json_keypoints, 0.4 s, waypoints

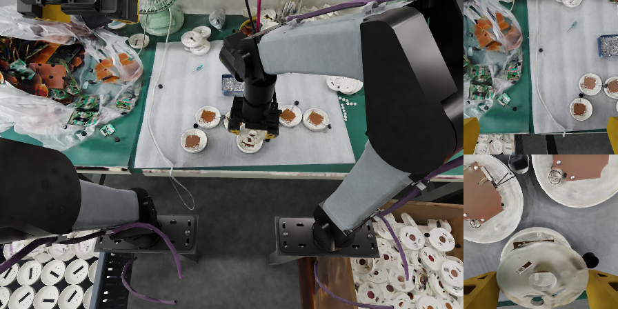R 236 -36 257, 1 0 -100, -12 -99 0, 59. L 279 228 523, 48 -2 -88, -2 -100 1, 93. Camera -85 9 768, 45 1 -89, 2 -100 0
{"right": {"points": [235.3, -36.2, 376.8, 241.1, 3.0, 257.0, 231.4, -75.0, 256.8]}, "left": {"points": [222.0, 230.9, 628.0, 278.0, 171.9, 523.2, 280.5, 284.8, 521.9]}}

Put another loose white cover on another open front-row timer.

{"right": {"points": [232.4, -34.2, 376.3, 235.6, -1.8, 256.2, 227.1, -66.8, 256.3]}, "left": {"points": [221.9, 230.8, 628.1, 277.9, 171.7, 523.3, 280.5, 284.7, 522.0]}}
